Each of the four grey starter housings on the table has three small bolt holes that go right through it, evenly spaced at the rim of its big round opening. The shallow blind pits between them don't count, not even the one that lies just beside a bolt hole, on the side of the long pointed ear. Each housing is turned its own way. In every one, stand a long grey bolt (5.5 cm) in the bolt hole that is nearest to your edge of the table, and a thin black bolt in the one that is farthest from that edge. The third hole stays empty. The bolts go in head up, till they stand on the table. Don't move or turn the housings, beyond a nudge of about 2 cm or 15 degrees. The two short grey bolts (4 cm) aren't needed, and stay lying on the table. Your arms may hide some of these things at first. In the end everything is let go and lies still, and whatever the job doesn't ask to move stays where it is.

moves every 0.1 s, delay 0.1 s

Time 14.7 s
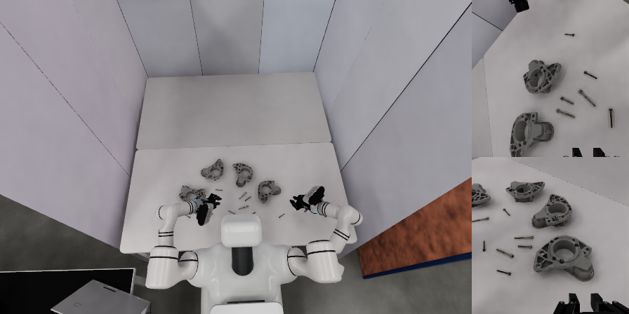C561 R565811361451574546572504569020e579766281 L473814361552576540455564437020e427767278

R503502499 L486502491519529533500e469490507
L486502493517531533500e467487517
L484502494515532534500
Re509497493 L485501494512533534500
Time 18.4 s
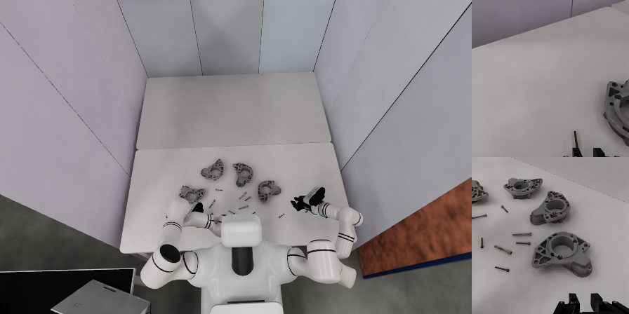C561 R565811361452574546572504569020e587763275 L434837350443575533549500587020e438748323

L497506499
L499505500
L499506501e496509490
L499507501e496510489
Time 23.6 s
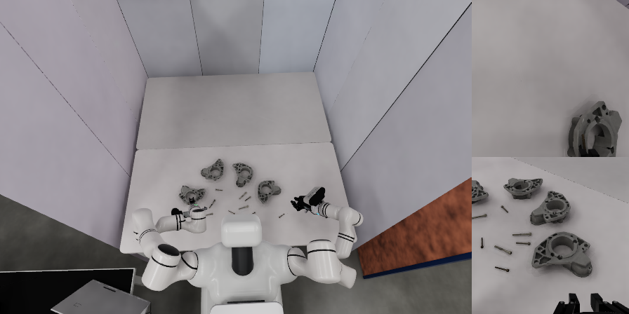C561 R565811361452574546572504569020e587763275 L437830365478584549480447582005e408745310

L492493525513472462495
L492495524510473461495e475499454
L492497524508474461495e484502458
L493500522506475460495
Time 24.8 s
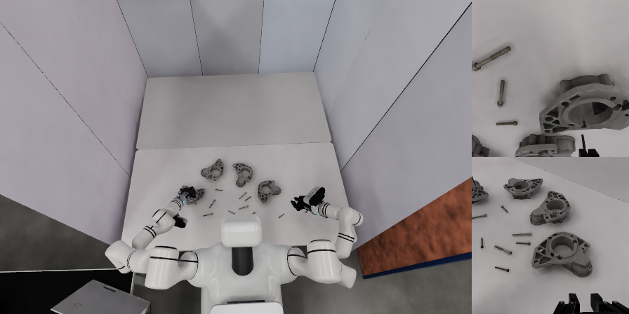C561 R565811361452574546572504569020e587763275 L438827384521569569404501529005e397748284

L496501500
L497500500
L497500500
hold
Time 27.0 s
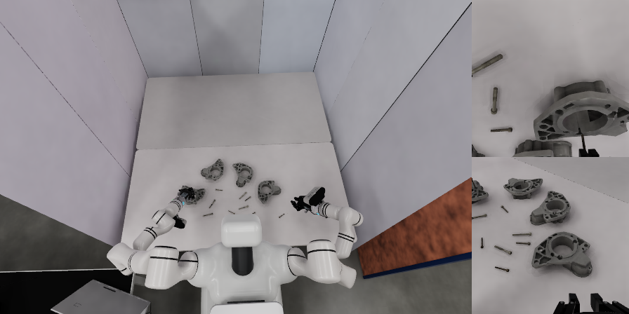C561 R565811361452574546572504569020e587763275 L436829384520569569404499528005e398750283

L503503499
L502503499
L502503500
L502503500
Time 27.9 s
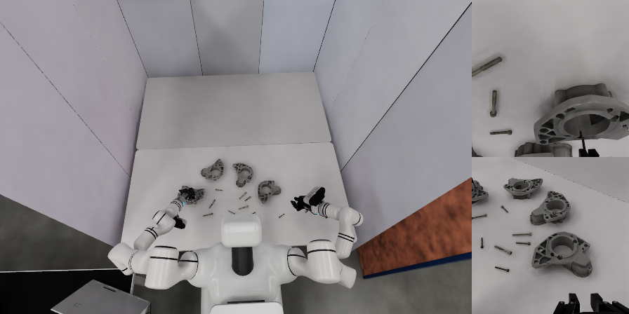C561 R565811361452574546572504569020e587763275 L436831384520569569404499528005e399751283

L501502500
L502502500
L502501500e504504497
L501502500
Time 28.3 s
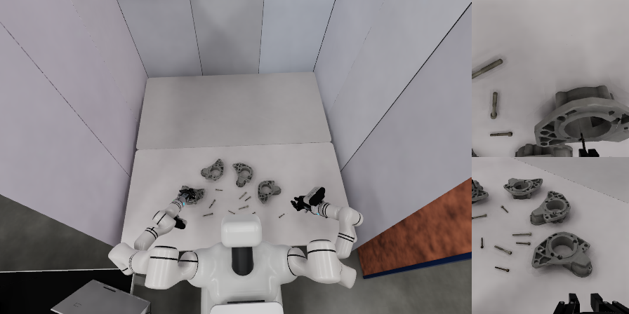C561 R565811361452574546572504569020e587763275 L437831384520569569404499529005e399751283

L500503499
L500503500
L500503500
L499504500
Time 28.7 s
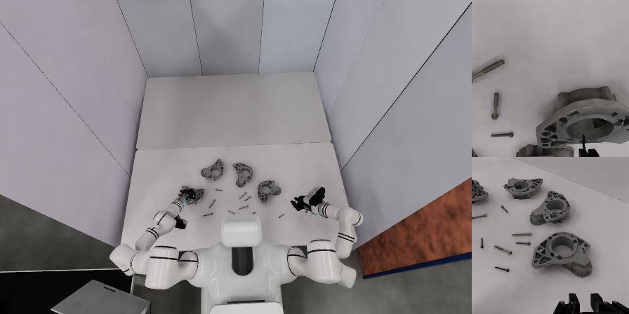C561 R565811361452574546572504569020e587763275 L437832384520570569404500528005e400752282

L500505500
L500503500500500500515
L500501501500500500515
L500500501501500500512
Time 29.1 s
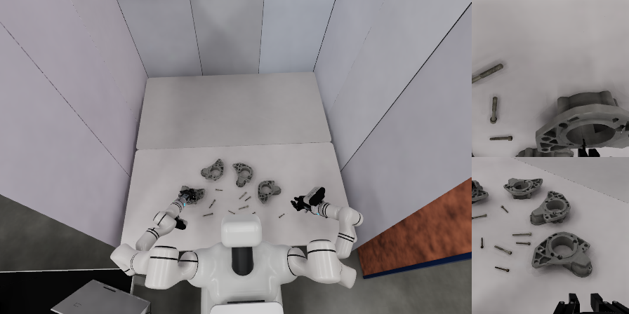C561 R565811361452574546572504569020e587763275 L436833384520570569404500528017e400752282

hold
hold
hold
hold
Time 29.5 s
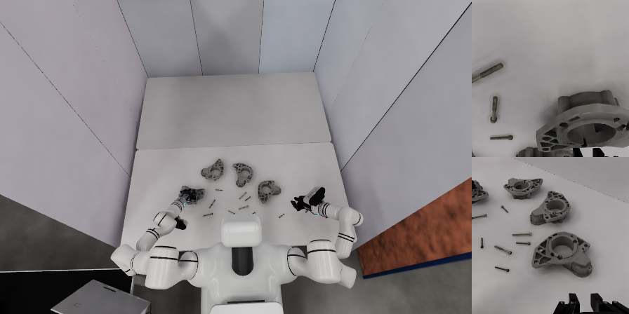C561 R565811361452574546572504569020e587763275 L437833384520569569404500528019e401753282

hold
hold
L503495497499501501500
L505489494
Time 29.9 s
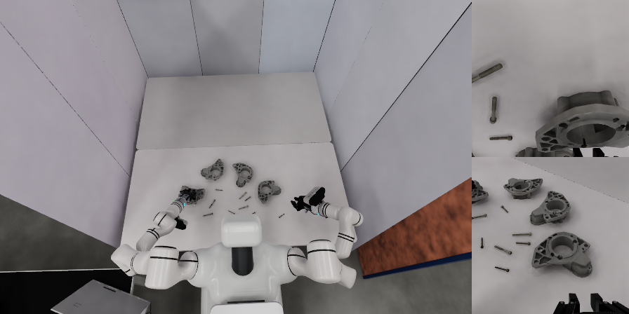C561 R565811361452574546572504569020e587763275 L437833383520570569404500528019e401752284

L523486491489505507500
L539488488478509513500
L559486496474515514500
L561492498472517515500
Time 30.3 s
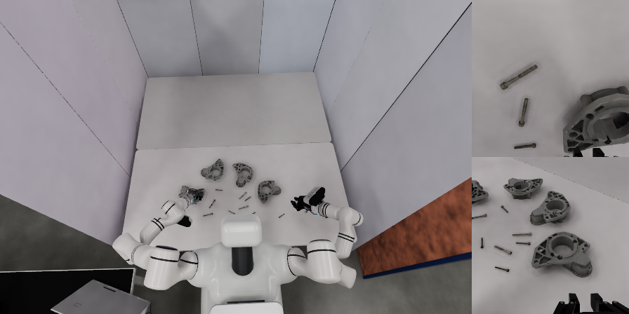C561 R565811361452574546572504569020e587763275 L450830378516588545408497538019e406748300

L557499501475516512500
L556504501479514508500
L534508500488507505500
L521506500497502501500
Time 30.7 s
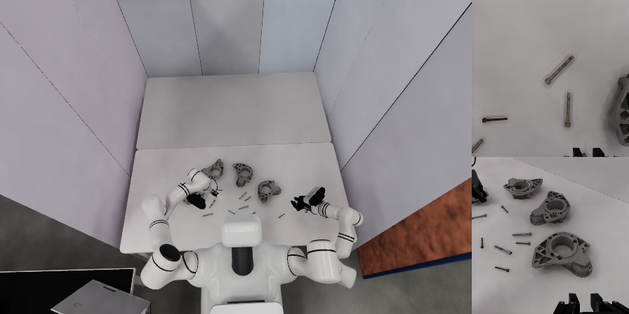C561 R565811361452574546572504569020e587763275 L466832379510598516416500554019e423740325

L505505499
L500502500
hold
hold
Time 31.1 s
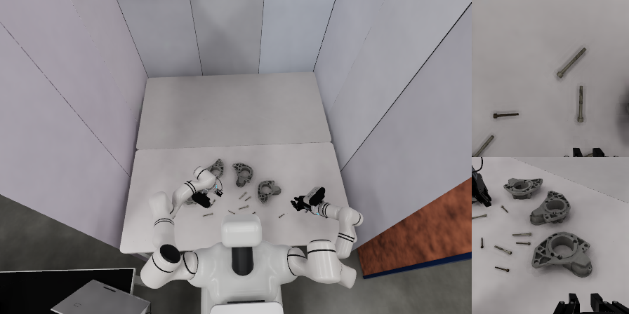C561 R565811361452574546572504569020e587763275 L470833378510598514416500555019e430740328

L496503497498500505500
L493505493496500509500
L495510490494500511500
L496514490494500510500
L498512490495500508500
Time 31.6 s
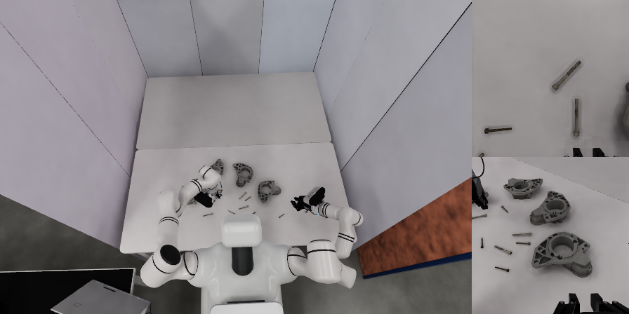C561 R565811361452574546572504569020e587763275 L466838375496600507416493554019e437739329

L500511494498501504500
L500510497
L499509498
L499508498
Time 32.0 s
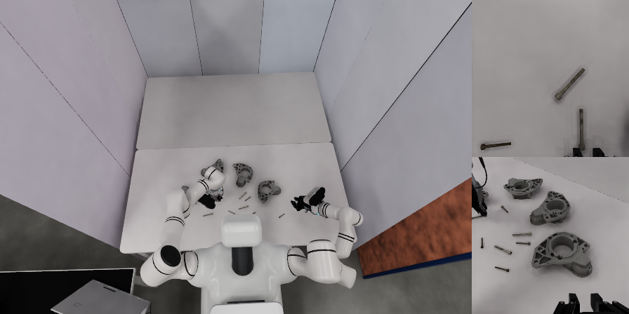C561 R565811361452574546572504569020e587763275 L466841373493600505417491554019e443739330

L500508499
L500506500
L501504500
L501503500
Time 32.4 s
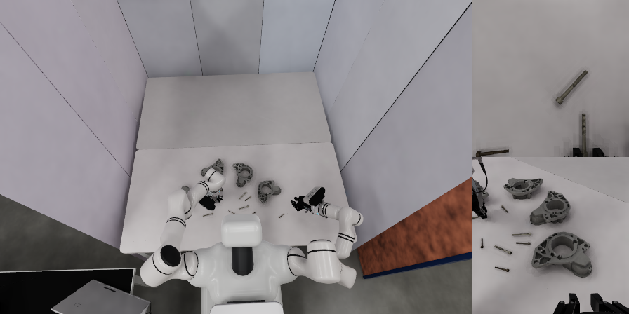C561 R565811361452574546572504569020e587763275 L466844373493600505417491554019e445740329

L501503500500500500495
L500502501500500500495
L500502501
hold
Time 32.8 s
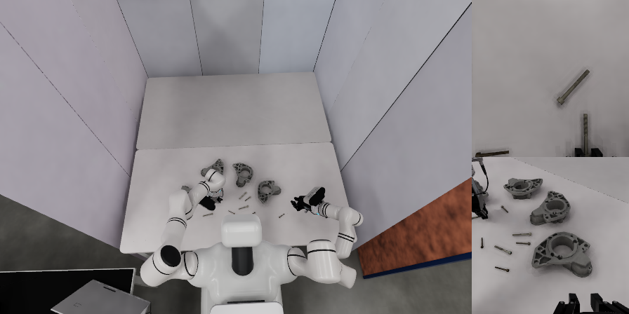C561 R565811361452574546572504569020e587763275 L466845373493600504416492554014e446741329

L500501501500500500486
L500501501500500500486
L500500500500500500492
L500500500500500500492
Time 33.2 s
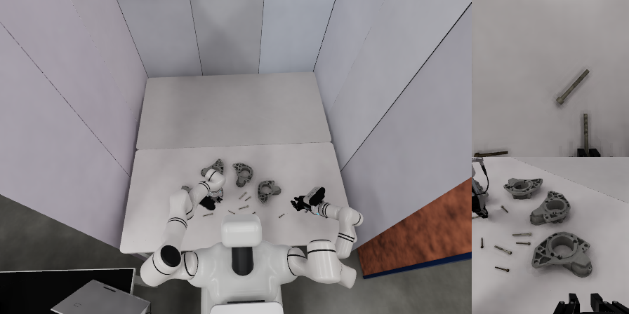C561 R565811361452574546572504569020e587763275 L466845373493600505416492554008e446741329

L500500500500500500492
hold
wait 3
L500495500
L500490500
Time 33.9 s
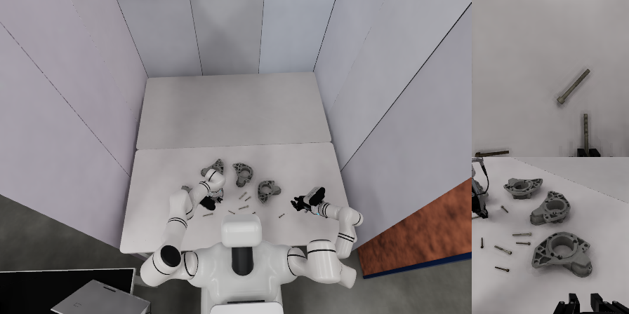C561 R565811361452574546572504569020e587763275 L466845373493600504416492554008e446740329

L497478497500490500492
L495470494500481500492
L493476488500468500492
L491485484500457499492
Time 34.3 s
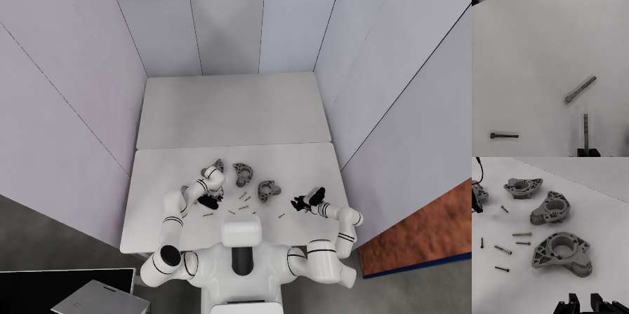C561 R565811361452574546572504569020e587763275 L466837370493600503407492535008e440739329

L492492479500454498492
L491495480500453499492
L492498479500453499492
L493499479501454498492
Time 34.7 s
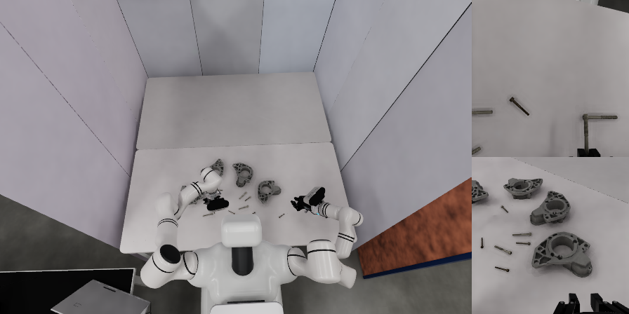C561 R565811361452574546572504569020e587763275 L464833362495600498409494459008e432743325

L492500478501454498492
L491502478501453499492
L492504478501453499492
L495506476501453498492
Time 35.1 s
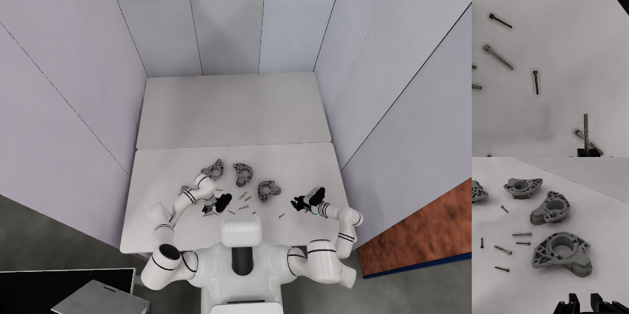C561 R565811361452574546572504569020e587763275 L461833353498600499457498410008e427751317

L495509476501453499492
L496512476501454499492
L498521481501466499492
L499530486500477499492
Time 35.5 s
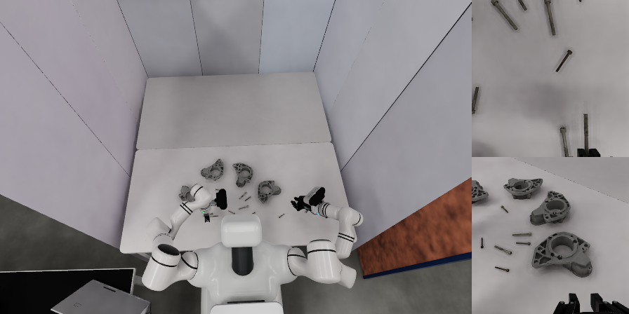C561 R565811361452574546572504569020e587763275 L459837347499600500514500401008e425758308

L500524492500488500492e498503493
L501515496499496500492e495498502
L499504502500500500514
L498498502501500500511
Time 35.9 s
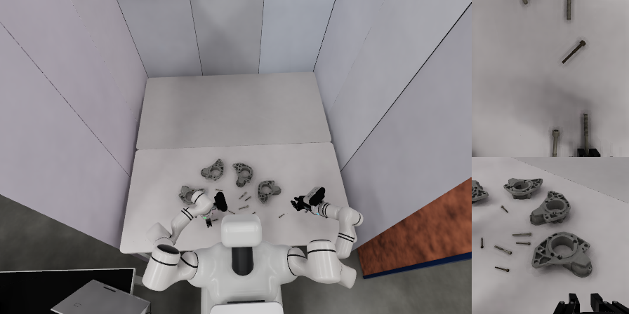C561 R565811361452574546572504569020e587763275 L460845343500600499529499404009e425760304

L498495501501500499509
L497495500e489495503
L498492500503500488500e470496484
L500489503507501476500
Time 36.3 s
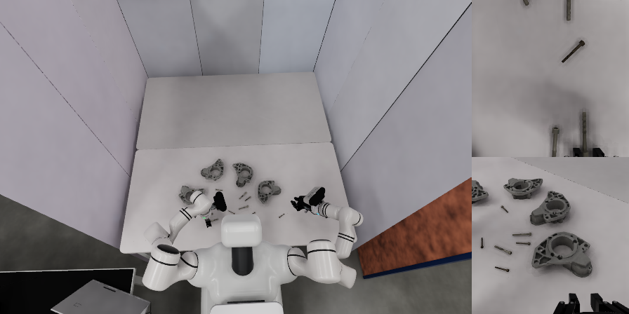C561 R565811361452574546572504569020e587763275 L461843344508600502526500404018e420759299

L494493500508497471500
L495497498507497469500
L496500498507497468500
L494502499507495467500
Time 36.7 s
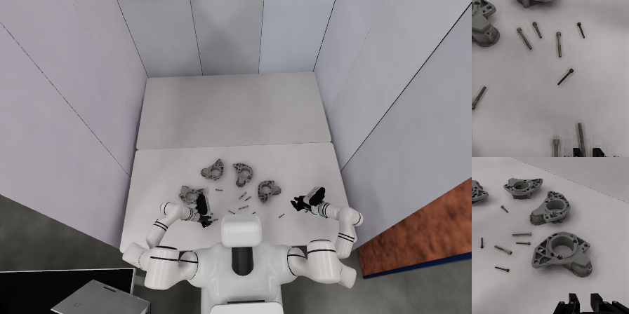C561 R565811361452574546572504569020e587763275 L462840344545588513524501403018e409758286

L495506499503495477500
L498509499500495487500
L505505500501499494500
L503503500
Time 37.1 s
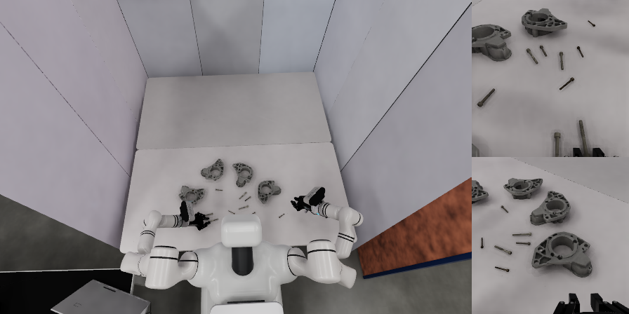C561 R565811361452574546572504569020e587763275 L460843344566572520528501404018e409759280

L503501502500500499495
L501501502500500499495
L501501501
L501502499
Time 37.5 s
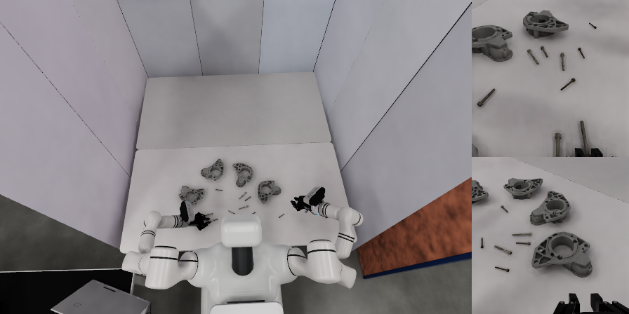C561 R565811361452574546572504569020e587763275 L460844344568571521529500404014e410759281

L501502499500500500486
L500501499500500500486
L500501499500500501492
L500501499500500501492
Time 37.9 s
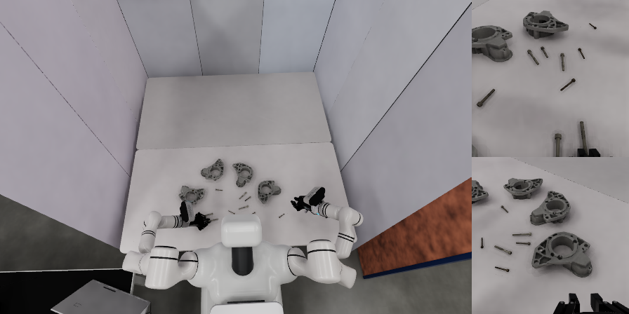C561 R565811361452574546572504569020e587763275 L461844344568571521529500404008e410760281

L500501499500501500492
hold
hold
hold
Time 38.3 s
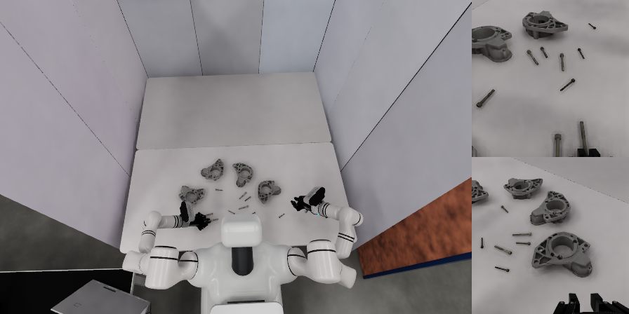C561 R565811361452574546572504569020e587763275 L461844344568570521529500404008e410759281

hold
L499495500
L499490501
L500475511507505503492
L500464521514510506492
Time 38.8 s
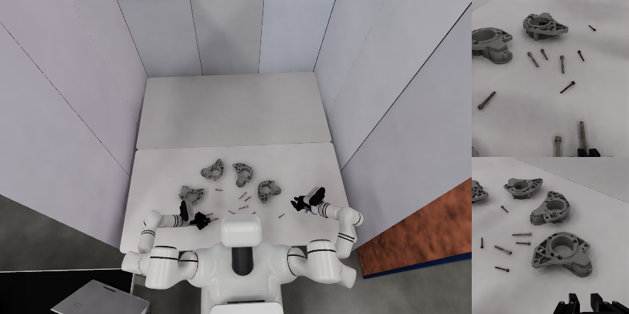C561 R565811361452574546572504569020e587763275 L461841345567571520527501404008e409759281

L501465531524518511492
L499473536530524515492
L501479538532527517492
L501482538533527518492
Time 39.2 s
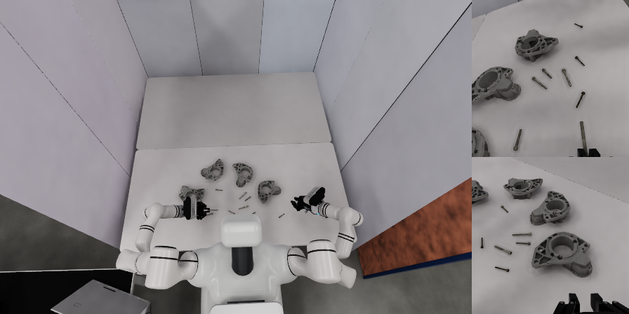C561 R565811361452574546572504569020e587763275 L461830357561574527497537407008e405756283

L502486537532528519492
L502488537531528520492
L503489538530528521492
L503490538529528522492
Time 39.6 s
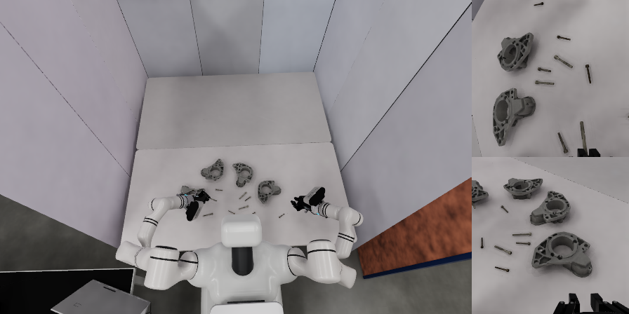C561 R565811361452574546572504569020e587763275 L460825373550577540443564448008e405754290

L503490538528529523492
L502491538527529524492
L502493539527528525492e507496521
L502494539526528526492e509496521
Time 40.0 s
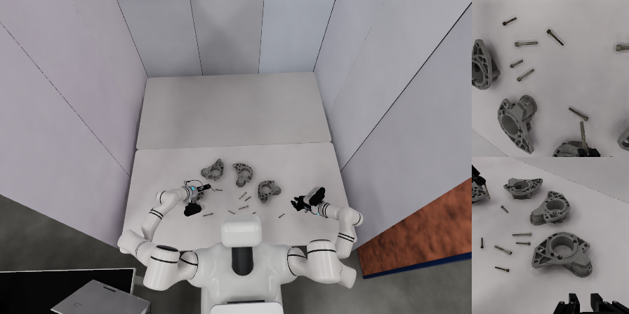C561 R565811361452574546572504569020e587763275 L460823386542577548414550496008e405752298

L506497537523527526492
L506496538522526526492
L506497532516519519492
L505498525510512512492
